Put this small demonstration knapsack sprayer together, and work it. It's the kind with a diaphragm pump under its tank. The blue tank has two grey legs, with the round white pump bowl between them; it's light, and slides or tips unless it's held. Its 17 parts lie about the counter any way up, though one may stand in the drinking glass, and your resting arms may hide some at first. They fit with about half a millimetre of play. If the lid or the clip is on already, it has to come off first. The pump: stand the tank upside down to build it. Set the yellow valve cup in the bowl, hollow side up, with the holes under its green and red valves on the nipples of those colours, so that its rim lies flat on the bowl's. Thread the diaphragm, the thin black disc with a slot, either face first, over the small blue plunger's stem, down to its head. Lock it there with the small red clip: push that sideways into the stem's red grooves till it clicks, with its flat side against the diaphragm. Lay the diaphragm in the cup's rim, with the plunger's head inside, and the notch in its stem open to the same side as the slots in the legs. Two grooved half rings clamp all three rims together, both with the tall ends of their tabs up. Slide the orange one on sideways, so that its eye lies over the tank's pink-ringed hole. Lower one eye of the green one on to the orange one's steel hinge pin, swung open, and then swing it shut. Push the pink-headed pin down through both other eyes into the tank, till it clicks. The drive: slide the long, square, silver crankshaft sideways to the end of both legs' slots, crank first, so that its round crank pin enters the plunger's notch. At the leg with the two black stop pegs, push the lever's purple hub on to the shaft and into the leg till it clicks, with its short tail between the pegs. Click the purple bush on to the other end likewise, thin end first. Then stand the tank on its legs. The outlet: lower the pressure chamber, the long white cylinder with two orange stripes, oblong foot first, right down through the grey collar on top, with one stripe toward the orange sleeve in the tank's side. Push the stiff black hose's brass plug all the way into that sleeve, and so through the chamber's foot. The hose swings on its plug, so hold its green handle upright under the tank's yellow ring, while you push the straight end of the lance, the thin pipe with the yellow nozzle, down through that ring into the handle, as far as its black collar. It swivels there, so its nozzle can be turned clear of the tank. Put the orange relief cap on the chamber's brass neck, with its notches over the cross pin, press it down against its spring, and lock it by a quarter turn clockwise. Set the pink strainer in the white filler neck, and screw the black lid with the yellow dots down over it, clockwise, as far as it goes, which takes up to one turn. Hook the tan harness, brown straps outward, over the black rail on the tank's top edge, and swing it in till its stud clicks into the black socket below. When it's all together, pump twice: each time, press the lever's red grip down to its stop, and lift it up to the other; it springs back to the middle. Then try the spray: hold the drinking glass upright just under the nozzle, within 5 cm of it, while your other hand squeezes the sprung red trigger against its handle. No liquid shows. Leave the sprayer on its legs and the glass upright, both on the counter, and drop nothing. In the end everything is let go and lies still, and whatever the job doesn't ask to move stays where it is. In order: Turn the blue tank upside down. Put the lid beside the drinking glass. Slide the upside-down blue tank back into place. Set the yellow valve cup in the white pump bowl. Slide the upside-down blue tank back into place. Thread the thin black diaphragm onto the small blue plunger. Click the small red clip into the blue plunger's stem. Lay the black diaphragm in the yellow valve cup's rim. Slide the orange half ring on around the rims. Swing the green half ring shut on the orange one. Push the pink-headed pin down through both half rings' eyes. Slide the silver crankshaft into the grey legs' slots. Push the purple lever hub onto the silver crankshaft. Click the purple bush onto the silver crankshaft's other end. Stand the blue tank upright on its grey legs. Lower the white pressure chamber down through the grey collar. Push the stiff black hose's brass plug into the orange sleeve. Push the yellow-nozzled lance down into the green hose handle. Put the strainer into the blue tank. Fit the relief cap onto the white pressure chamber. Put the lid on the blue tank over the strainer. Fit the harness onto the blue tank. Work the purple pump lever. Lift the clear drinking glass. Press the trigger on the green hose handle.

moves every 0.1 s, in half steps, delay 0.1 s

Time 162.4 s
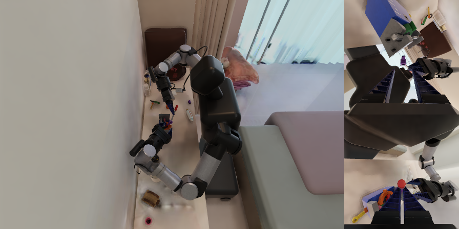C553 R507724417541550424476425438008e523690523 L498730402534537587428451549052e525726310

hold
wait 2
L507508518499502504484
L513514537499504506484
L518518544500504502490
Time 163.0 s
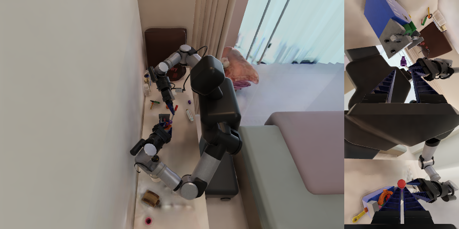C553 R507724417541550424476425438008e523690523 L499731406534538586430449550038e524727311

L518518544
L515514529
L509508516
L501504504
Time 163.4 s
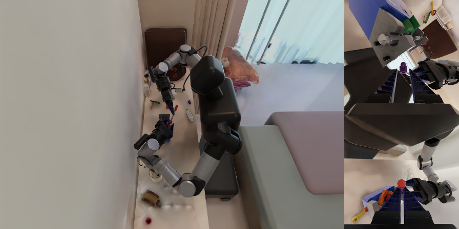C553 R506724417541550424476425438008e523690523 L501734412535538586430449551037e524729314

hold
L500500500500500500464
L500500500500500500464
L500500500500500500478
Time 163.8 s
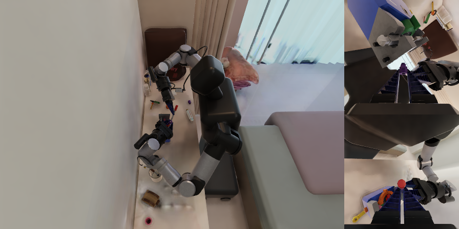C553 R506724417541550424476425438008e523690523 L501734412535538586430449551022e524729314

L500502500500500500479
L500502500500500500479
L500502500500500500479
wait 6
R500500500500500500514
R500500500500500500513
R500500500500500500510
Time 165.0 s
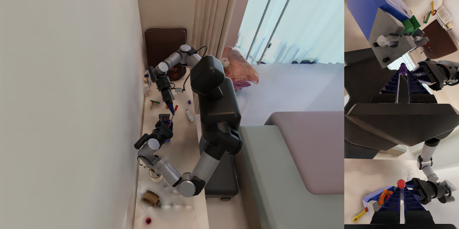C553 R507724417541550424476425438019e523690524 L501734412535538586431449551022e524729314

hold
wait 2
R481478533
R462454568
R445486540493482535515 L504468468498470479490
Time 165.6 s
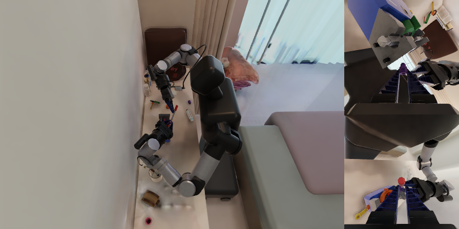C553 R504720424542549424476425438020e522690523 L501734412535538586431449551022e528728311

R444526495486460571515 L506438436494440458490
R450540474485450577522 L509444431496436446490
R450538476487452577515 L507456444503440442490
R453540481490452575522 L497474461512446437490
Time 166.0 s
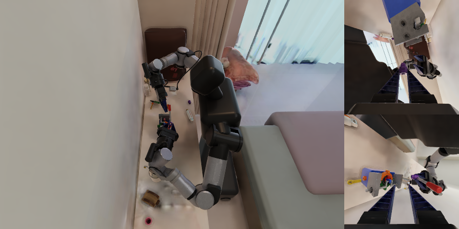C553 R492728422535564431539424449047e517693519 L501722400507530595402484513022e546723298

R458540484492448574515 L493486474518452436490
R467546494501444569520 L489498484523456431490
R474550499507442569513e475522469 L486504487528456430490
R489548506522446557519e472508468 L480512486530458426490
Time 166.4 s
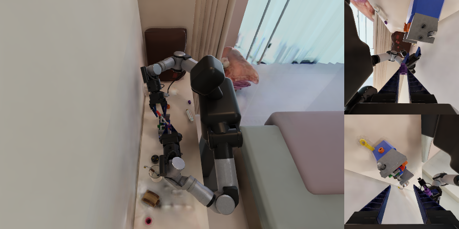C553 R484738420522579443588459477072e511696512 L498721395485516598408534480022e565721294

R505542507532454547513 L478520486533462425490
R517532507544464537517 L475530483537464424490
R527530509552472528511 L473538483541468422490
R531526508558474527515 L467548479544470421490
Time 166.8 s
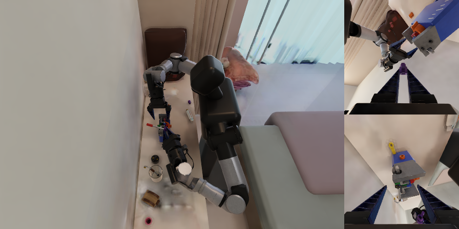C553 R486745422510596474599489494094e504693503 L492726392464503593448582477022e577721296

R533524510560478526510 L464556477546472421490
R520512504536486515506 L469562482539476434490
R506504501511494504500e495462483 L474566487531482447490
R497500504e505464505 L488572500515490472490
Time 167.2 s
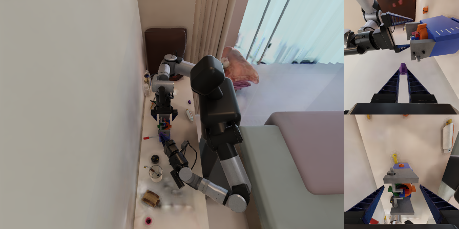C553 R491748423501600500600499503103e497687491 L485738388449499586497600499022e581725299

R495498503 L497576507503498493490
L500546508
L498514502
hold
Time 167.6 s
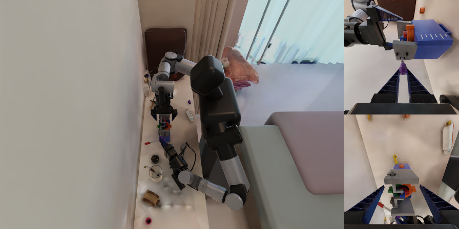C553 R490748424500600501600500502103e498684491 L484748389448500585500600501022e581730302

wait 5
R500522500
R500542500
R506560503
R504566501
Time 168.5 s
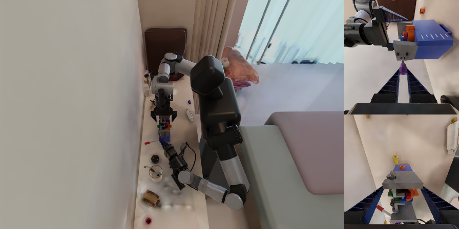C553 R489755424499600500600501502103e498686492 L484747389448500585500600501022e581730302

R506554501500500498482
R506538501500500498482
R504518499500498498489
R504508499
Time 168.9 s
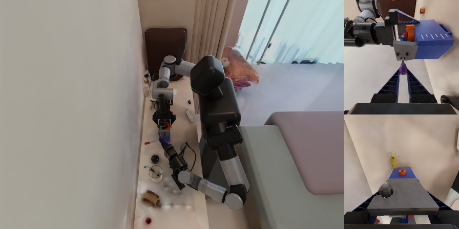C553 R490763424500600501600500503086e498691492 L484747389448500585500600501022e581730302

R500502500500500500460
R500502500500500500460
R500502500500500500460
R500502500500500500460
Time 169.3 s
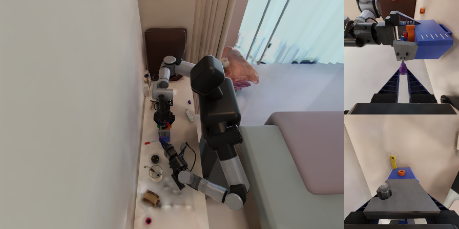C553 R490763424500600501600499503076e498691492 L484747389448500585500600501022e581730302

R500502500500500500460
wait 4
L499500504498498500490
L499498506496496497490
L501498506
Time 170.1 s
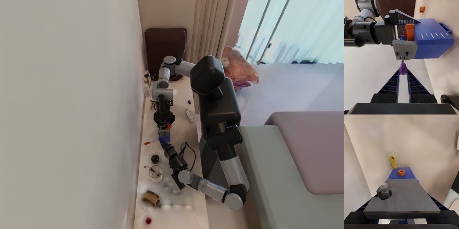C553 R490763424500600501600499503076e498691492 L484747389446501584500600499022e581730302

L504500503
L503502507
L502500511
L502500513
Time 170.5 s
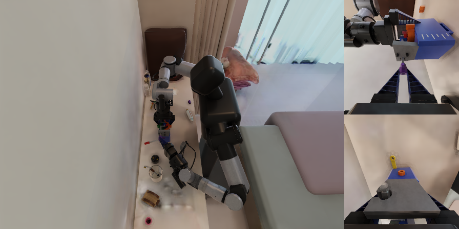C553 R490763424500600501600499503076e498691492 L484747390446502584501600499022e581729302

L502500513
L500500508
L501500506
L501500504
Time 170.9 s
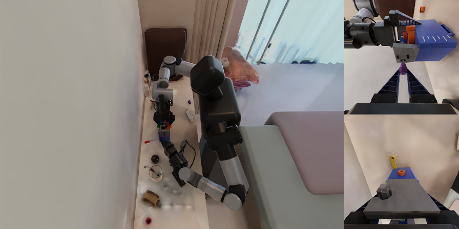C553 R490763424500600501600500503076e498691492 L484747391446501584501600499022e580730302

L504500503
L504500503
hold
hold
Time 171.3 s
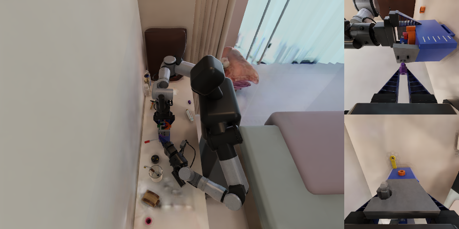C553 R490763424500600501600500502076e498691492 L484747392446501584501600499022e580730302

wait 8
L499500504
L498500508
L498500510
L498498510
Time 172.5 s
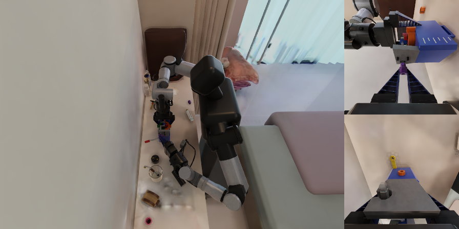C553 R490763424500600501600500503076e498691492 L484747393446502584501600499022e580730302

L498498508
hold
L499500504
L498500508
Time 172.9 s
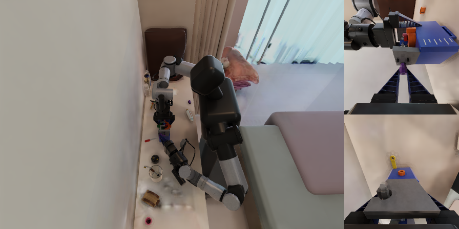C553 R490763424500600501600500503076e498691492 L484747394446502584501600499022e579730302

L498500510
L498498510
L499500506
hold
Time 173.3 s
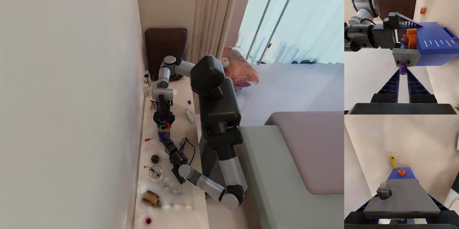C553 R490763424500600501600500503076e498691492 L484747395446502584501600499022e578731302

hold
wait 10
L499500506
L498500510
L498500510
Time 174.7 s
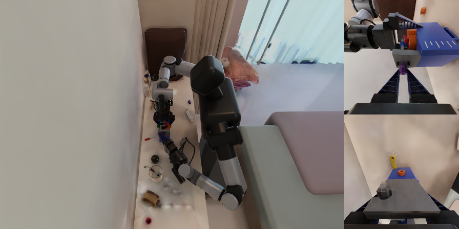C553 R490763424500600501600500503076e498691492 L484747397447501585501600499022e578731302

L498500508
R504502499 L500500508
R505502497 L500500510
R505502495 L502500509
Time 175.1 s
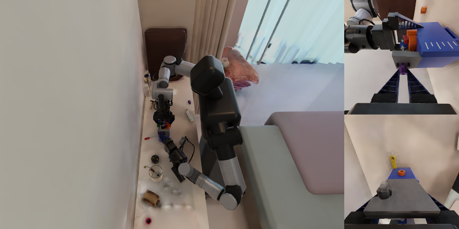C553 R489763425500600501600500502076e498691492 L483747398446502584501600499022e577732302

R505500493 L505500505
R508500491 L505500505
R508502491 L505500505
R506502491 L505500505
R508500491 L505500505
R508500491 L505500505
R506502491 L505500505
R506502491 L505500505
R508500491 L505500505
R508500491 L505500505
R506502491 L505500505
R506502491 L505500505
R508500491498498500524 L506500501502500498504
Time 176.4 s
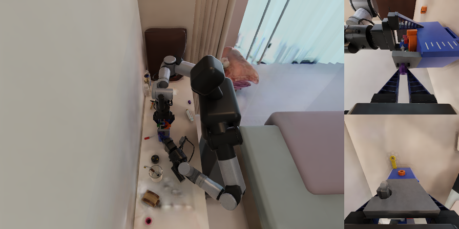C553 R489763425500600502600500501076e498691492 L483747398446502584501600499022e577732302

R508500491498498500524 L504500499
R505462495498498500521 L505500497502502500514
R500422500 L501500494500500500510
R492394511498498500500 L499500494500500498506
